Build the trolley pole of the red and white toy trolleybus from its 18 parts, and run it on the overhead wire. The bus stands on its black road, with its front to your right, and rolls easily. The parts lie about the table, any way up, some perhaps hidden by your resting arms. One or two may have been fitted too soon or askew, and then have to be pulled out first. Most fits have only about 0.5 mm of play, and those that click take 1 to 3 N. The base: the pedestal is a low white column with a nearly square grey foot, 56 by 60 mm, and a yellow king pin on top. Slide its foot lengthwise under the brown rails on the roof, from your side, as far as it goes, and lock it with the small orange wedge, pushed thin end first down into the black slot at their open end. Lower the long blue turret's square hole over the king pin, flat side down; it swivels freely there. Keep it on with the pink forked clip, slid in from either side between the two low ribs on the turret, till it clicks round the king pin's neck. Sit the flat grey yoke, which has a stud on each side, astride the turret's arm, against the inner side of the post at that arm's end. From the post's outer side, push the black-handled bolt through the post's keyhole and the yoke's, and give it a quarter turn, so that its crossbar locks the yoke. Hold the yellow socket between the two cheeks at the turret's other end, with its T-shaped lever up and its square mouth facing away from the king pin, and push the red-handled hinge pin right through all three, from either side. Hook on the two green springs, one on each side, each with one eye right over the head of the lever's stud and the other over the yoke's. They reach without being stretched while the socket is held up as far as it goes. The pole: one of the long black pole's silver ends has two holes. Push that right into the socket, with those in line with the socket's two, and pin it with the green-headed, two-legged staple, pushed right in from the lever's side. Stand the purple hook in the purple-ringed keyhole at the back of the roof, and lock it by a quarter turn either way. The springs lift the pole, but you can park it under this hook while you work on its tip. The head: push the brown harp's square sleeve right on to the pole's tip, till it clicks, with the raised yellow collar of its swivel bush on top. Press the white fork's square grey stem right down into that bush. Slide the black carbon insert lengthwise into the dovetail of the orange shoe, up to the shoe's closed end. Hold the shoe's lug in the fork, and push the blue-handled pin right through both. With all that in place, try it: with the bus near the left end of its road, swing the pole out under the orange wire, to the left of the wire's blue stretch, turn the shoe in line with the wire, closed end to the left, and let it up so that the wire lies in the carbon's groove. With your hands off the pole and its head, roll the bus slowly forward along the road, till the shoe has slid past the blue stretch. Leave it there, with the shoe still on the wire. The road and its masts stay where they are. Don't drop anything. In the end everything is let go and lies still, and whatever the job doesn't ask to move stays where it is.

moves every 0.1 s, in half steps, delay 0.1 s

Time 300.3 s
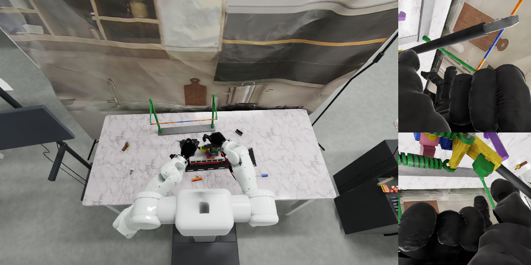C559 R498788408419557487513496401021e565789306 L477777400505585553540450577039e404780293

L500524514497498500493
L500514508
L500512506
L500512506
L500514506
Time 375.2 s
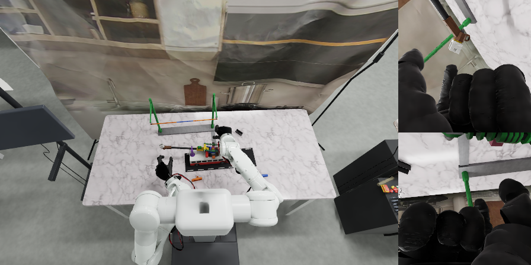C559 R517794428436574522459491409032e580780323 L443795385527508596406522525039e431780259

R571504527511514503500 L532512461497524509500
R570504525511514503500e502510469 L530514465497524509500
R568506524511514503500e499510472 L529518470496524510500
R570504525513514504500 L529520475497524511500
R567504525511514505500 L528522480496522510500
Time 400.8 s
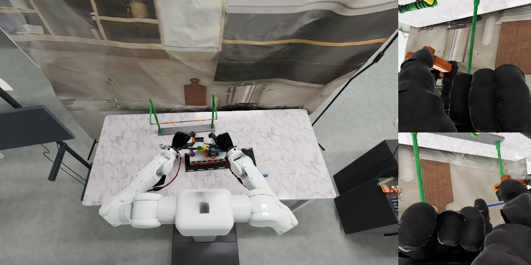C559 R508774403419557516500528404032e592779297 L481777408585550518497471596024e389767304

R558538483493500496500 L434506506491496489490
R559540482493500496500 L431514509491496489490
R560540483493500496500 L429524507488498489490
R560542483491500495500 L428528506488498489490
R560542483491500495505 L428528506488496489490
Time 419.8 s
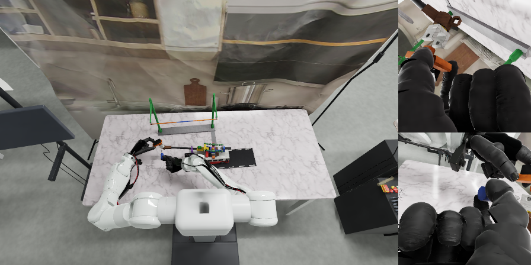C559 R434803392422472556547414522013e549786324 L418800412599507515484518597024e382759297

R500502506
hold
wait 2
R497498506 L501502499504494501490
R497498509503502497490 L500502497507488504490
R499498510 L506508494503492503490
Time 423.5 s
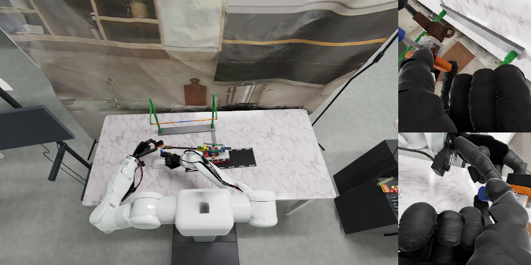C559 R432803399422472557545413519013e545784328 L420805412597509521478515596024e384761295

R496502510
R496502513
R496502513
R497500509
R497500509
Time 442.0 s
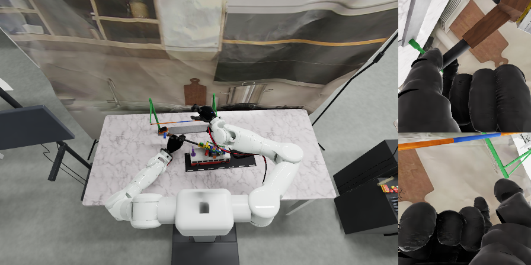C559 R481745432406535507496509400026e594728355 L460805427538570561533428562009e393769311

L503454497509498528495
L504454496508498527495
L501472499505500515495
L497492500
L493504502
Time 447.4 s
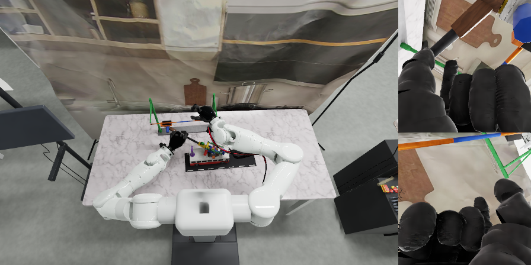C559 R481745432406535507496509400026e594728355 L462786423519572567551435555022e384759310

L500480483491498480500
L501480484490498476500
L504482484488498472500
L504482484487496468500
L503484486487496468500
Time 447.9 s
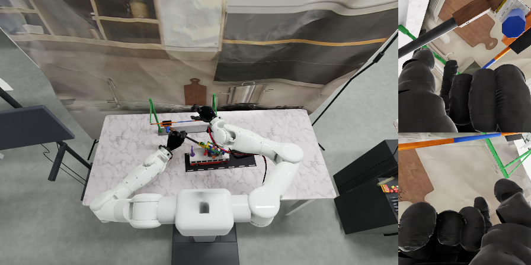C559 R481745432406535507496509400026e594728355 L462782418533572561535431563022e382757306

L504484484487496468500
L504498484487496468500
L504510484487498468500
L504534484487496468500
L501552487487494468500
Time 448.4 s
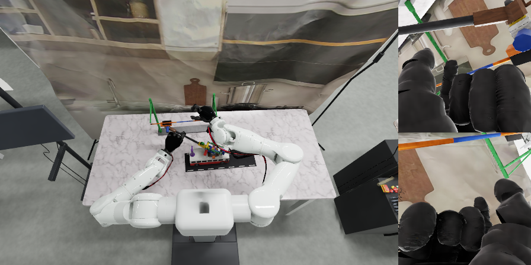C559 R481745432406535507496509400026e594728355 L464781414553566553512432573022e383760302

L503570486485496472500
L500576489485496475500
L501570490488498480500
L501570490491498480500
L501574490490498479500
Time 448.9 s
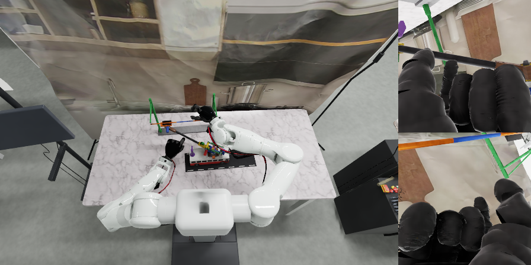C559 R481745432406535507496509400026e594728355 L465796412566557549495439579022e389768298

L503580489487498479500
L501576490488496478500
L501576490490496479500
L501572490490498482500
L501548493493498487500
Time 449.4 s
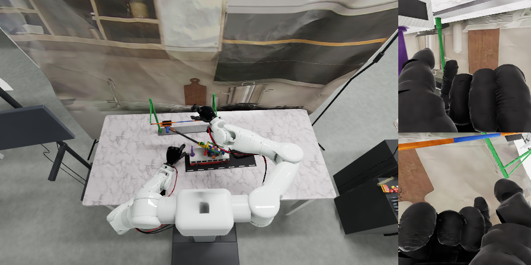C559 R481745432406535507496509400026e594728355 L465814409575548545482449584022e398775297

L501538496496498490500
L504536496496498490500
L503536497494498492500
L501526499496500493500
L501520499496500493500
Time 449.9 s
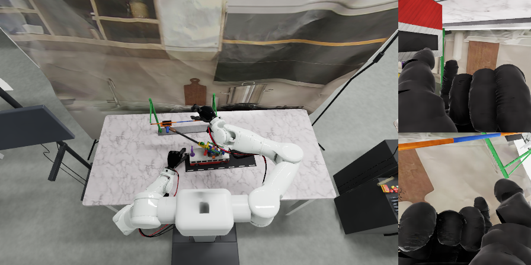C559 R481745432406535507496509400026e594728355 L466823408579543544477455586022e403779297

L501518499497498494500
L503512500
L507508501500500497500
L511506503
L513506501500500497500
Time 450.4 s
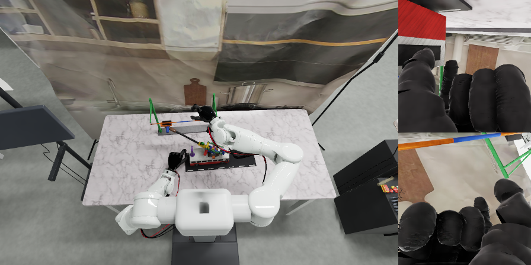C559 R481745432406535507496509400026e594728355 L467827407580541544474457587022e406781297

L509502503
L504500501
hold
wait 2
L504500501
L509500503
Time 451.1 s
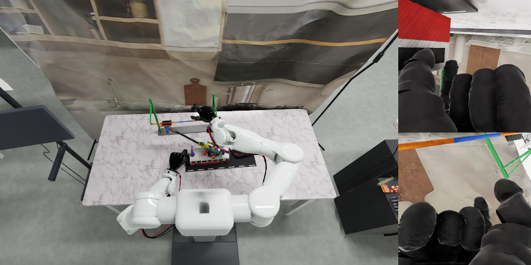C559 R481745432406535507496509400026e594728355 L469827407581540544474457587022e407781298

L511500503
L514500503
L517502502
L523500502
L524500501
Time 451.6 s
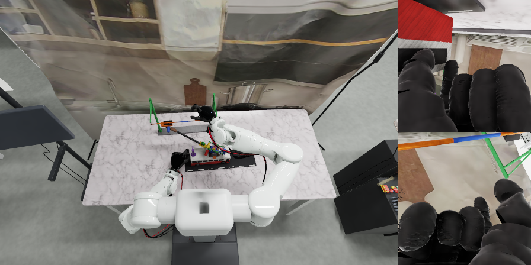C559 R481745432406535507496509400026e594728355 L472827408580540544474457586022e409782298

L526500502
L526500502
L526500502
L526500502
L526500502
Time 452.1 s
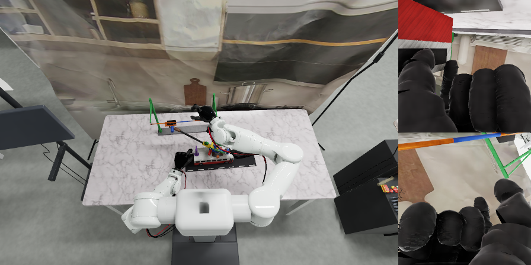C559 R481745432406535507496509400026e594728355 L478827408580540544474457586022e412784299

L526500502
L526500502
L526500502
L526500502
L526498502
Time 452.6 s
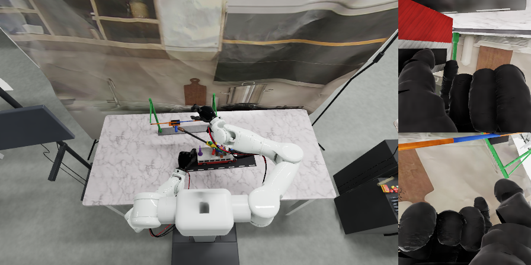C559 R481745432406535507496509400026e594728355 L483827409580540544474457587022e415785300

L526498502
L526500502
L526500502
L526498502
L526498502
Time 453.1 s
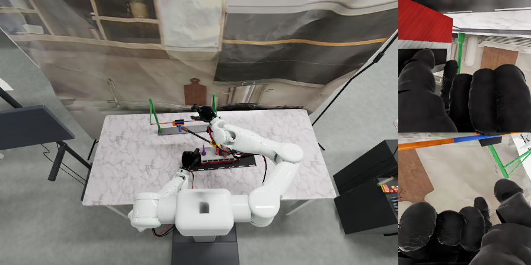C559 R481745432406535507496509400026e594728355 L489827409580540544474457587022e419786302

L526498502
L527498504
L527498504
L526498502
L526498502
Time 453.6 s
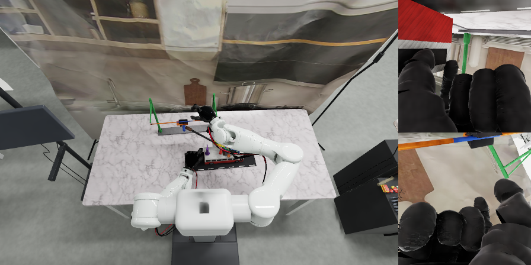C559 R481745432406535507496509400026e594728355 L495827410580540544474457587022e422787303

L526498502
L527498504
L526498502
L526498502
L526498502
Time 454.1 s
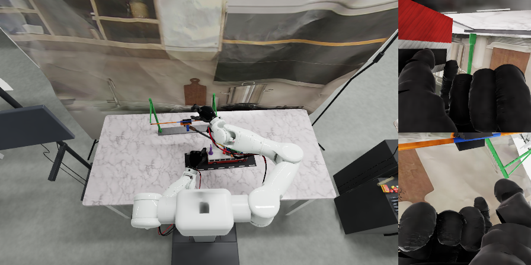C559 R481745432406535507496509400026e594728355 L501827410580540544474457587022e426788304

L527498504
L527498504
L526498502
L526498502
L526498502
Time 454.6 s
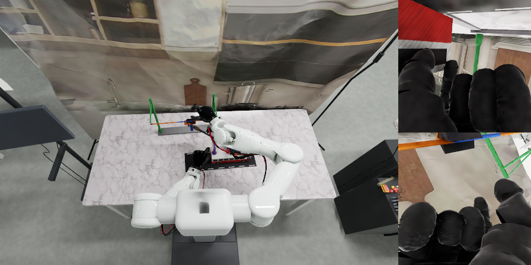C559 R481745432406535507496509400026e594728355 L507827411580540544474457587022e430789306

L526498502
L526498502
L526498502
L526498502
L526498502
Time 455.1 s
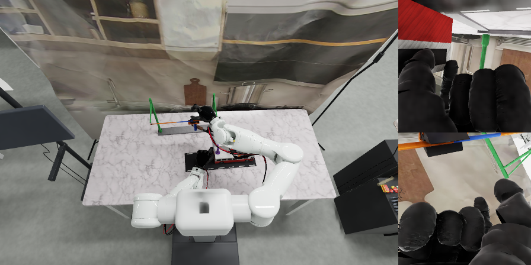C559 R481745432406535507496509400026e594728355 L513827411580540544474458587022e434789308

L524498504
L521498504
L517498502
L514498503
L514498503
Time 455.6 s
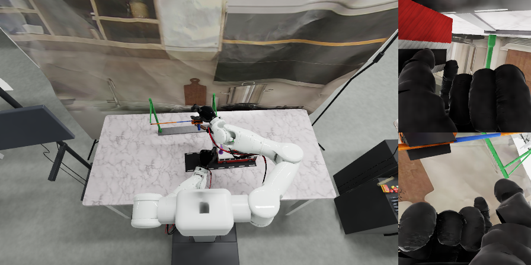C559 R481745432406535507496509400026e594728355 L517827412580540544474458587022e438789309

L511498503
L510498501
L510498501
L508498500
L506498500
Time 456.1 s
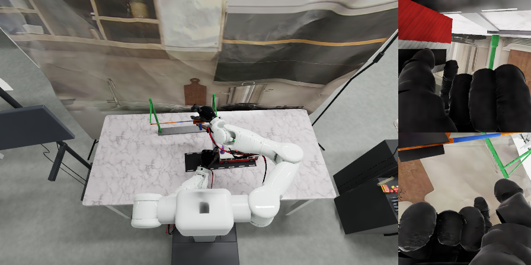C559 R481745432406535507496509400026e594728355 L520827412580540544474458587022e440789310

hold
hold
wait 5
L486492497
L470486496
L462478488502502504500
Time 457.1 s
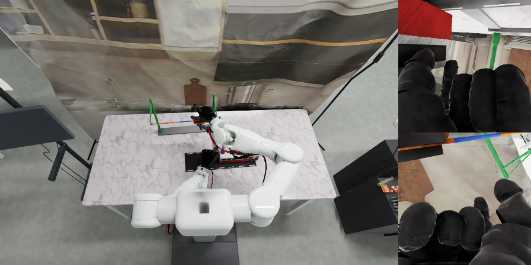C559 R481745432406535507496509400026e594728355 L519826412581540544474457587022e438789309

L461470482502506507500
L470448471507512513511
L478432462510516518511
L482420455512520522513
L485414452513522524510
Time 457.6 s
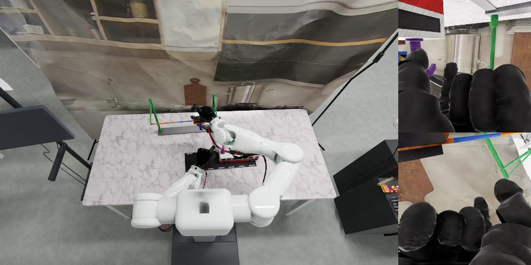C559 R481745432406535507496509400026e594728355 L512814405580547538488450586034e421786306

L485410452516522524512
L486408454516522524509
L491444472509512514505
L496478490
hold
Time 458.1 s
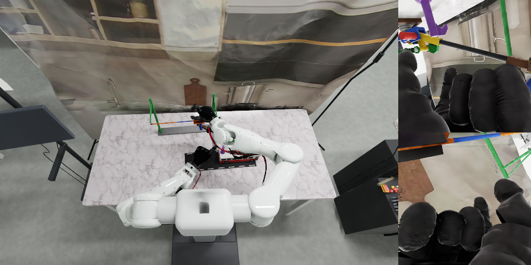C559 R481745432406535507496509400026e594728355 L510796396576557531511441580048e404779306

L496504502
L496504502
L496504502
L496502502
hold
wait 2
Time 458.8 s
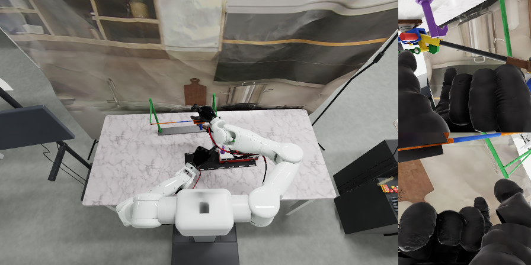C559 R481745432406535507496509400026e594728355 L510796396576557531511441580048e404779306

hold
hold
hold
hold
hold
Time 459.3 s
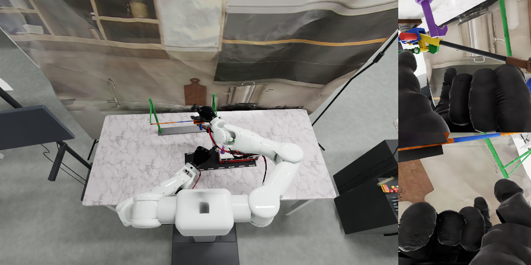C559 R481745432406535507496509400026e594728355 L510796396576557531511441580048e404779306

hold
hold
hold
hold
hold
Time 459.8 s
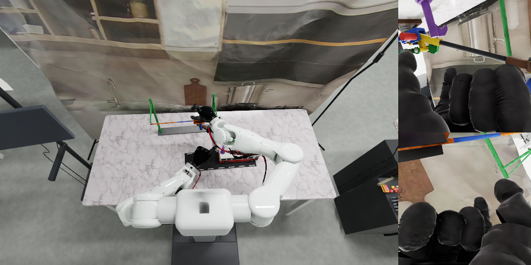C559 R481745432406535507496509400026e594728355 L510796396576557531511441580048e404779306

done
